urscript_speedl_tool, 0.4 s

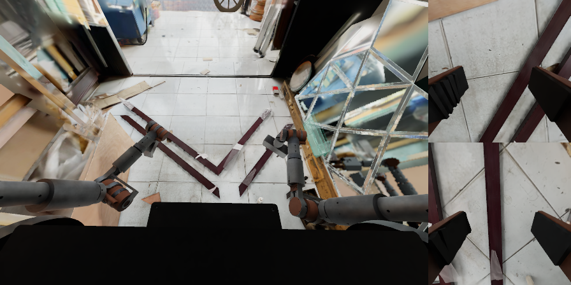R 378 815 455, 21 95 23, 74 0 -67, 72. L -391 819 461, -30 95 6, 17 -1 98, 69. Base. Camera 972, 0 84 54, 100 0 0

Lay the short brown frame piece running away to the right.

speedl(in_tool([0.000, 0.000, 0.000, 0.00, 0.00, 0.00]), a=5) # right
rq_move(0) # right
speedl(in_tool([0.000, 0.000, 0.000, 0.00, 0.00, 0.00]), a=5) # left
rq_move(15) # left
set_base([0.030, 0.007, 0.096])
